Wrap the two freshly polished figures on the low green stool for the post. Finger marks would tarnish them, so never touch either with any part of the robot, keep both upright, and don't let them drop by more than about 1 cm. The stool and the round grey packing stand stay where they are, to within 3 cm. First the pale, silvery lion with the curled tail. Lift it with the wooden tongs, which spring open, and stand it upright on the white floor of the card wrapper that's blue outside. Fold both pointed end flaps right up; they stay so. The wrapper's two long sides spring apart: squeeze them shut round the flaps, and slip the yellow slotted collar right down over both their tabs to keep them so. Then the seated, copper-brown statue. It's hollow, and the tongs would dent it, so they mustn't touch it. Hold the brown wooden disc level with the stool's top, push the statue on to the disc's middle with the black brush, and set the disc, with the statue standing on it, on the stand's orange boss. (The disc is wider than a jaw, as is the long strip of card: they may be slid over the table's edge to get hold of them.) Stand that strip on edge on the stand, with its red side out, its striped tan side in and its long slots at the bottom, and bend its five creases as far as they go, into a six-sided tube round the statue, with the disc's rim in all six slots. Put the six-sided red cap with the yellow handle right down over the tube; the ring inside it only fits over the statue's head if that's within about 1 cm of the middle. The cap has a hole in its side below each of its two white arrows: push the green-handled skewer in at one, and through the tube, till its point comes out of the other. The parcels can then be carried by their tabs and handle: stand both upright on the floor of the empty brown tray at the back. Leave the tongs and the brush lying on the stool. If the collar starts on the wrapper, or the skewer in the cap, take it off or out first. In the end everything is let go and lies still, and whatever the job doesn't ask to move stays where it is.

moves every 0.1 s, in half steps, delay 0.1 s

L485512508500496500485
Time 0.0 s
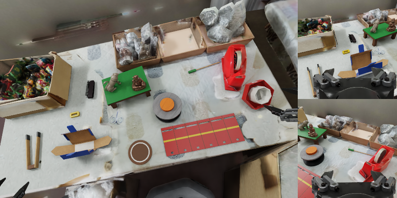C563 R578650319450558564579500562090e613620182 L365649258511559580599500486090e405616123

L473524515500492500485
L450548527498484499489e467474511
L431564536498478499500e453468517
L421582539495476496500
L414586543497474497500
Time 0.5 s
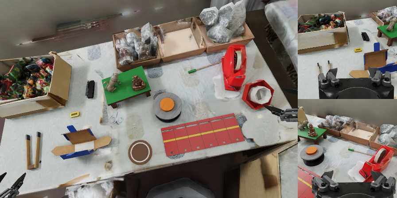C563 R578650319450558564579500562090e613620182 L353658265500559580600501500076e398614126

L413586547499474498500
L413586547499474498500e430490552
L421592547497478497500e425480557
L429606541494480498500
L451608538496486499500
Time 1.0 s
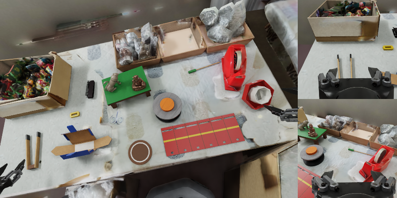C563 R578650319450558564579500562090e613620182 L331680277482560578598500522076e382614138

L473608534498494499500
L487584521
L493562510
L496528507
L498512501
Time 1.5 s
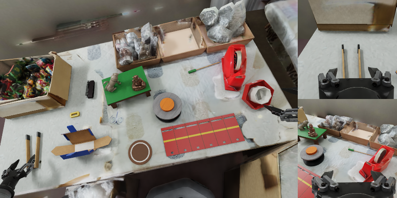C563 R578650319450558564579500562090e613620182 L326699284479561576596500526076e372615150

hold
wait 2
L493512515
L489524530
L487532538
L486538540
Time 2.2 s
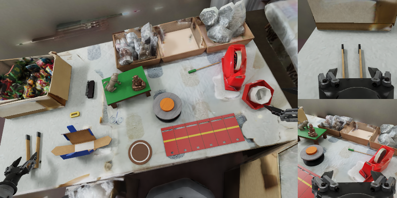C563 R578650319450558564579500562090e613620182 L324702288479561577596500527076e368613156

L487536536
L489532530
L493520515
L498508501
hold
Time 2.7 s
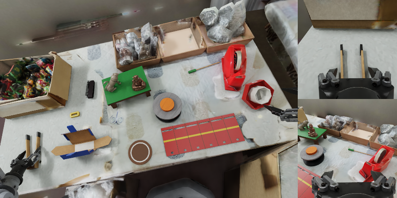C563 R578650319450558564579500562090e613620182 L322709296479561576596500526076e361609169

hold
hold
hold
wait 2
L500498500500502500475
L500500500500502500475
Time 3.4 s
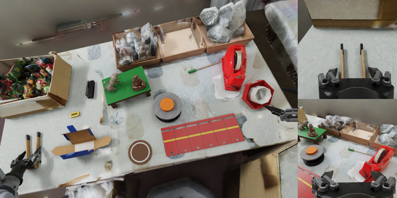C563 R578650319450558564579500562090e613620182 L322709295479561576596500526072e361609169

L498500499500500500482
L498502499500500500495
hold
hold
hold
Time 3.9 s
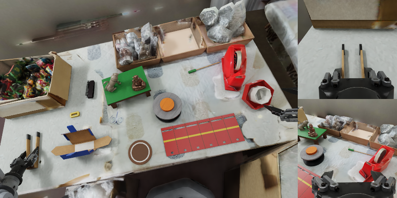C563 R578650319450558564579500562090e613620182 L322709296479561576597500526052e361609169

hold
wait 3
R482508503500494500460 L501482502
R462516507500488500460 L503464505
R429530514499476498460e538458547 L507424517
R404538519499468498460e549448573 L511398520
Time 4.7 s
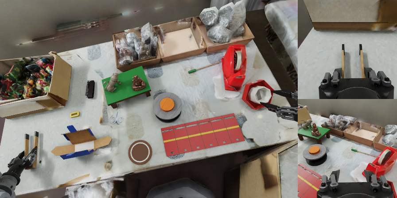C563 R573652320446558561575499567054e616619187 L322705296479562576597500526052e361608167

R388554519496462499460 L510372528
R383556521496460499465 L514362531
R381554521497460497481 L530364540502508501500
R382552519497460497500 L545372545499514502500
R380552510497464497500 L567392556497524503500
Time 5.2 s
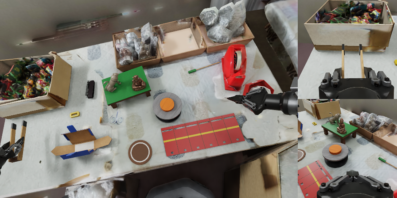C563 R543664326430560539548499588000e627609214 L326676301482563575597500524052e365611160

R381552506499468498500 L585406563497532503500
R379550493498472499500 L599434565494536505500e470448552
R381552487496474499500 L605452567493540504500e469442562
R380552475497478497500 L614470565491542503500
R382550469499482498500 L606474563490540505500
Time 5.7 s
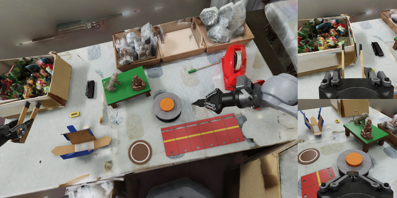C563 R512676326423561519524499597000e626598250 L350659317503567574600503493052e359601172

R380546454498486499500 L609474562491540503500
R383546446496488499500 L609476562491540503500
R389542444496488499500 L604476563490540505500
R398536451498490499500 L606476563490542505500
R425524463500494500500 L606476565491542503500
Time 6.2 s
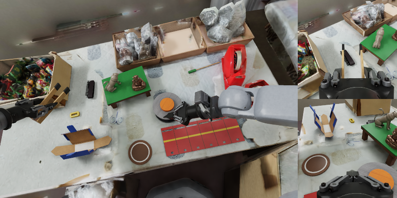C563 R483687317422562511514500599000e613593278 L379653332527574562590503457052e356586196

R448516472 L604476564491540503500
R475508486 L603476566493538504500
R490502493 L605476567493540504500e550434632
L587512559493528504500e551454615
L563544554494516505500
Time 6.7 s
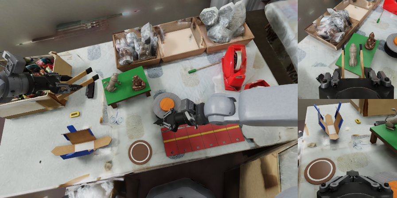C563 R474690313422562509512500599000e606594287 L407647348545578543569501427052e362572226

L539558530496506501500
L524546518
L510520509
L509504505
L507496504
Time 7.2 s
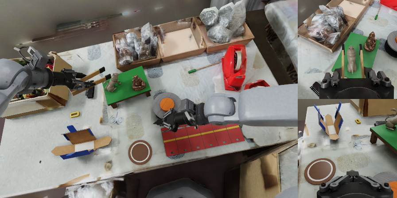C563 R474690313422562509512500599000e606594287 L413657354545580539566500424052e367572238

L505496504
L506496502
L506498502
L506498502
L506498502
L506498502
L506498502
L506496502
L504498501
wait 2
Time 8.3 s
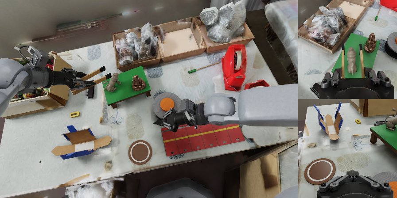C563 R474690313422562509512500599000e606594287 L414657354546580539565500424052e367572238

L501514496502498501500
L502528494502494499500
L503542490499494498500
L502544492
L501542496
L501542496
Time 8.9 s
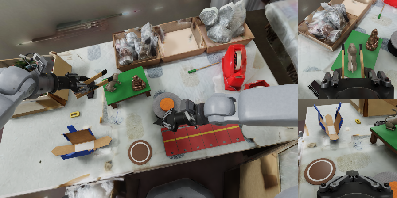C563 R474690313422562509512500599000e606594287 L414664354545579542568500427052e366575238

L499544496
L499544498
L497540497e503504509
L497536497e503504509
L494520498
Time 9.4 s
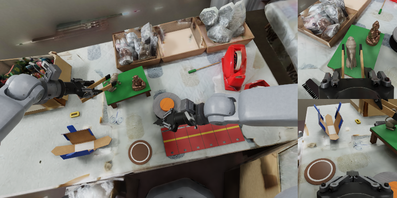C563 R474690313422562509512500599000e606594287 L415674354545579542568500427052e366578240

L496508499
hold
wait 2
L496504499500498500494
L496506501500498500494
L498504499500500500488
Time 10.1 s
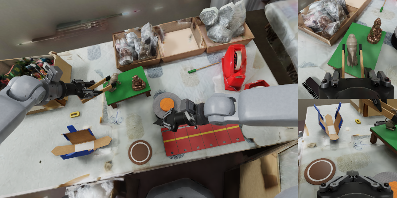C563 R474690313422562509512500599000e606594287 L414675354544579542568500427050e367579241

L499502498500500500488
L498502499500500500488
L498502499500500500488
L498502499500500500494
L498502499500500500494
